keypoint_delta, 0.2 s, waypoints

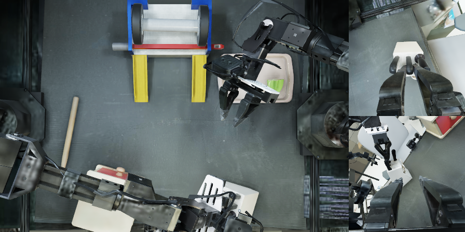R 139 664 9, -35 34 -87, -59 64 49, 27. L 137 691 -201, 64 75 -18, -27 1 -96, 10. Camera 854, 1 100 3, 100 -1 0

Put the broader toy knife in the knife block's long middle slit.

R500500500503497498497503502 L500500500503500510497500490
